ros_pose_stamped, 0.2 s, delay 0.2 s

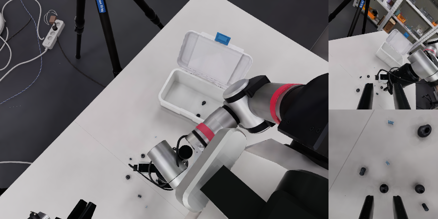R 173 -34 40, 1 1 -100, 58 -81 0, 27. L 278 183 272, 27 -92 -30, -69 -40 61, 28. Camera 151 19 940, 19 -24 -95, -78 -62 0
right_pose: {position: {x: 0.1729, y: -0.0336, z: 0.0397}, orientation: {x: -0.953, y: -0.304, z: -0.004, w: 0.003}}
right_gripper: {position: 0.0273}
left_pose: {position: {x: 0.2776, y: 0.1826, z: 0.2724}, orientation: {x: 0.771, y: -0.236, z: 0.325, w: 0.494}}
left_gripper: {position: 0.0281}

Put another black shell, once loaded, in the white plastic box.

right_pose: {position: {x: 0.1729, y: -0.0339, z: 0.0368}, orientation: {x: -0.951, y: -0.308, z: -0.004, w: 0.001}}
right_gripper: {position: 0.0283}
left_pose: {position: {x: 0.2776, y: 0.1828, z: 0.2723}, orientation: {x: 0.772, y: -0.236, z: 0.324, w: 0.494}}
left_gripper: {position: 0.0279}
